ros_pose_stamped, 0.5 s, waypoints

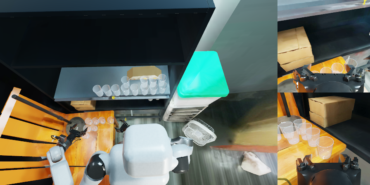R 336 191 77, 51 70 -50, 81 -59 -1, 74. L 297 440 250, 74 -33 -58, -39 -92 1, 88. Camera -3 -12 1447, 43 -1 -90, -6 -100 -1
right_pose: {position: {x: 0.3359, y: 0.1914, z: 0.0769}, orientation: {x: -0.773, y: -0.392, z: -0.443, w: 0.229}}
right_gripper: {position: 0.0742}
left_pose: {position: {x: 0.2974, y: 0.4398, z: 0.2503}, orientation: {x: 0.872, y: -0.177, z: 0.445, w: 0.097}}
left_gripper: {position: 0.0878}

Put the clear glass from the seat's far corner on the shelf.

right_pose: {position: {x: 0.3782, y: 0.2489, z: 0.0345}, orientation: {x: -0.773, y: -0.392, z: -0.444, w: 0.228}}
right_gripper: {position: 0.0753}
